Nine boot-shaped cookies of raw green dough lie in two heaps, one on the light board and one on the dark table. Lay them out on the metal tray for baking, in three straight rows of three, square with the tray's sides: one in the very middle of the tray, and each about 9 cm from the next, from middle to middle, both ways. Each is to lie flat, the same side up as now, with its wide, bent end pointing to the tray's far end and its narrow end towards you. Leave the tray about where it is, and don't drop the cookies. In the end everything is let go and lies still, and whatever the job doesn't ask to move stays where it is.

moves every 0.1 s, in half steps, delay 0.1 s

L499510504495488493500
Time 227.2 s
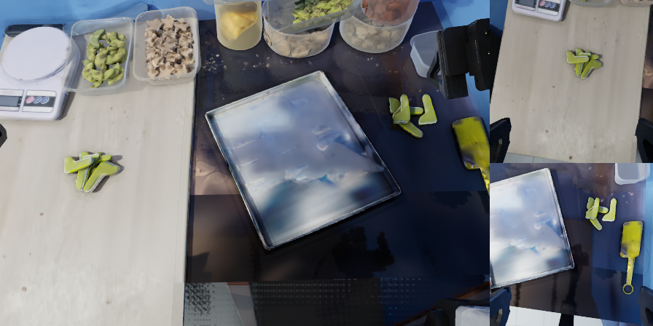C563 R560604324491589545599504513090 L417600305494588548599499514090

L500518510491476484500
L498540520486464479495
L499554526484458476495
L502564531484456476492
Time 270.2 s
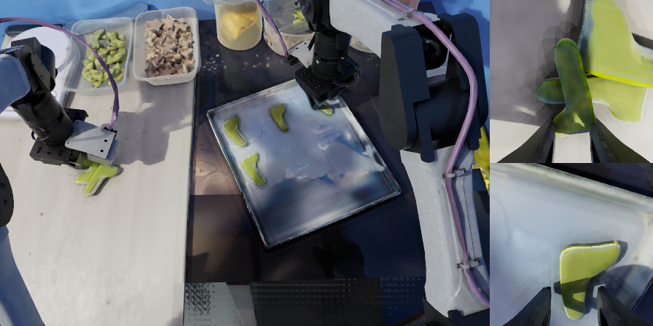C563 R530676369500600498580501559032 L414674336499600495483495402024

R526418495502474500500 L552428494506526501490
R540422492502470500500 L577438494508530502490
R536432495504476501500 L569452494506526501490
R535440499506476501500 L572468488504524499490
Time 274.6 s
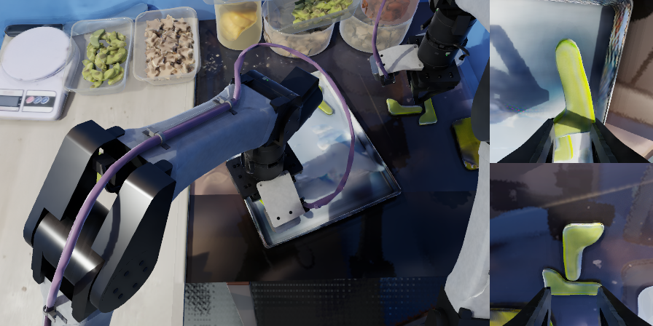C563 R572666365500600500500500600032 L499669317497600500410497456024

R499504494 L506498499
R499506494
R499504496
hold
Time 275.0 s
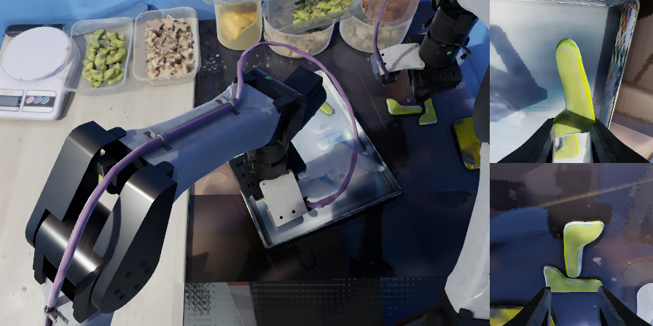C563 R572666365500600499500501600032 L500668317497600501410498457024

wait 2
R500524500 L500514498
R500542500 L500524498
R502546502 L500528498
R502548509 L499534496
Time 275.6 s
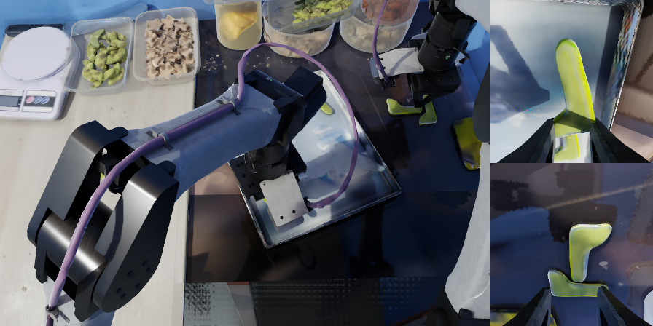C563 R572669363500600497500503600032 L500670317497600501410498457024

R503546515 L499532496498502502490
R502550511 L499530496
R502548509 L499524496
R503548507 L499522496
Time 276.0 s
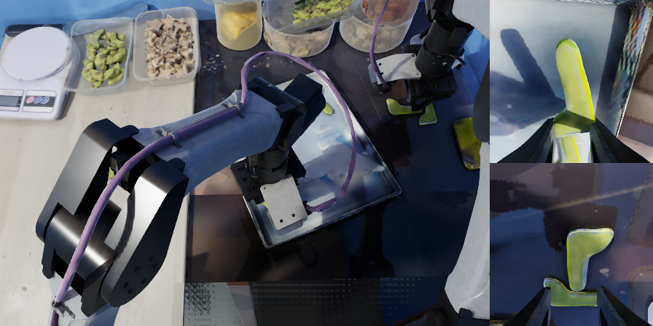C563 R572672364500600500500500600032 L500674317497600500410497457024

R503546507 L499524496
R503546505 L499528494
R501546504 L497530493
R501546504 L497528493
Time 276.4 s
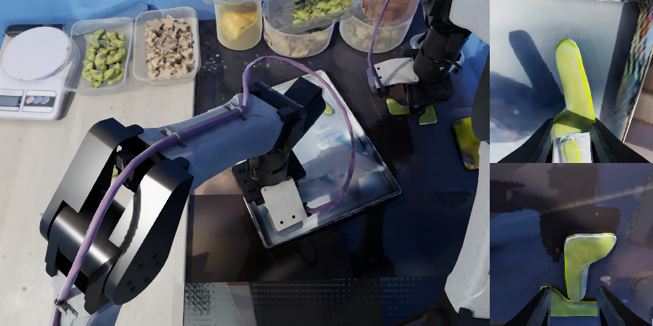C563 R572675364500600500500500600032 L500676317497600500409497458024

R501540504 L497520495
R502534502 L497514495
R502530502 L497510495
R502528500 L497510493
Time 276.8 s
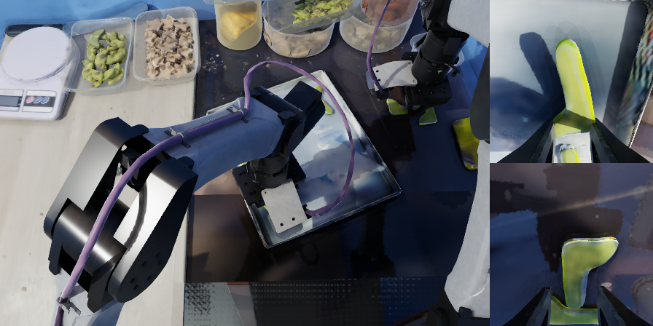C563 R572676364500600500500500600032 L500678317497600500409497458024

R500528500 L497508495
R500528500 L498504498
R500524500
R500516500
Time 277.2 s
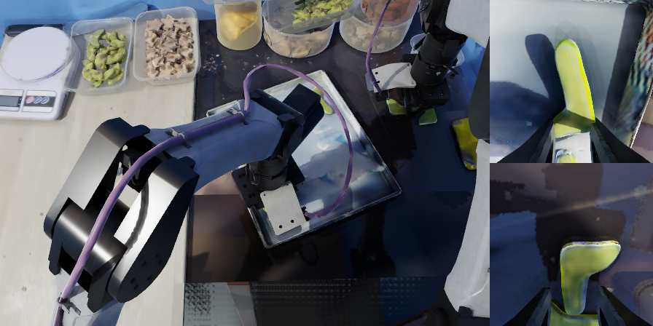C563 R572679364500600499500501600032 L500678316497600500409497458024

R500506500
R502500502
hold
hold
R500498500500500500474 L500500498500500500516
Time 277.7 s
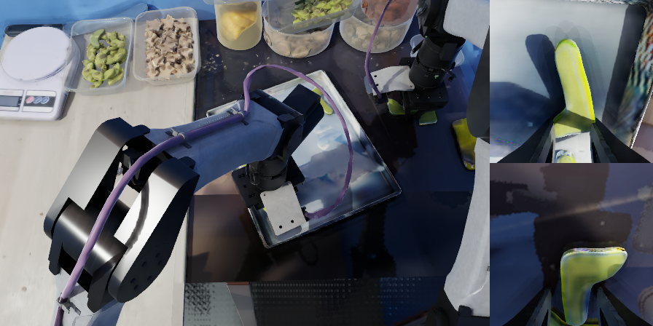C563 R572680364500600499500501600032 L500678316497600500409497458024

R500498500500500500474 L500500498500500500516
R500498500500500500488 L500500500500500500512
R500498500500500500491
R500498500500500500491
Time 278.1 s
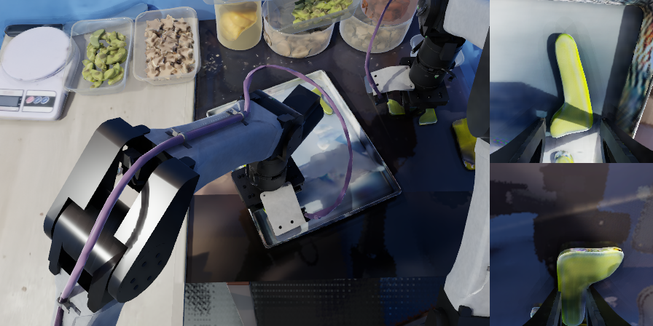C563 R572680364500600499500501600016 L500678316497600500409497458039

R500498500500500500491
R500474500 L500476500
R500450500 L500452500
R495428497500510500490 L491430502500484498500
R488410500502520498490 L482408507502468498500
R477418493504530499490 L467394512505454497500
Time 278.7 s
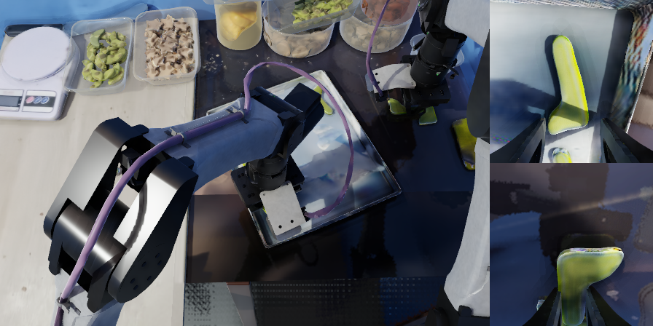C563 R572677364500600496502504600016 L499676315496600498411495455039

R466428489504536499490 L456384515505446497500
R452444484506540499490 L443402519505440497500
R442460476504540499490 L435424517504438499500
R441472471502542498490 L434450513502438500500
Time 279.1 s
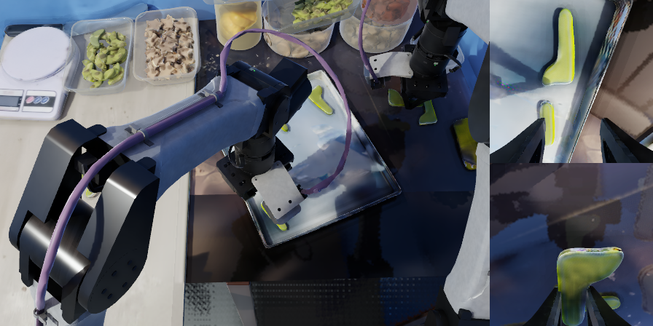C563 R567671361500600496518504598016 L493664318497600499424497435039

R443472480506542499490 L433466509502438500500
R446470487509544498490 L431472508502438500500
R445470489511544498490 L432472510504440499500
R445470491511544498490 L437468518506440499500
